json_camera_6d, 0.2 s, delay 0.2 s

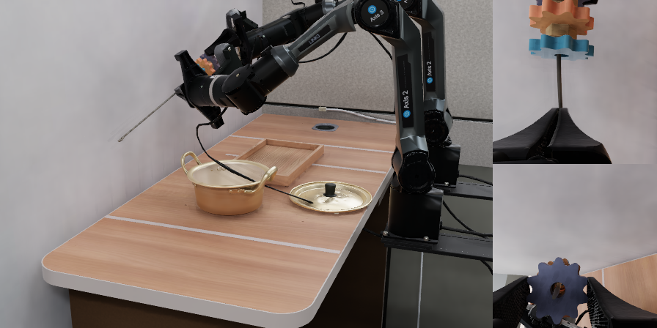R -71 -216 1389, -83 44 -35, 12 75 65, 52. L -129 -149 1311, -57 -10 81, 43 81 40, 3. Camera 484, 0 -95 -31
{"right": {"position": [-0.071, -0.216, 1.389], "rotation": [-0.550, -0.493, 0.674, 0.120, 0.752, 0.648], "gripper": 0.052}, "left": {"position": [-0.129, -0.149, 1.311], "rotation": [0.700, -0.577, 0.421, 0.425, 0.810, 0.404], "gripper": 0.003}}

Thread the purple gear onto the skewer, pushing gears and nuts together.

{"right": {"position": [-0.087, -0.199, 1.372], "rotation": [-0.548, -0.491, 0.677, 0.121, 0.754, 0.645], "gripper": 0.012}, "left": {"position": [-0.129, -0.149, 1.311], "rotation": [0.699, -0.578, 0.421, 0.426, 0.809, 0.405], "gripper": 0.000}}
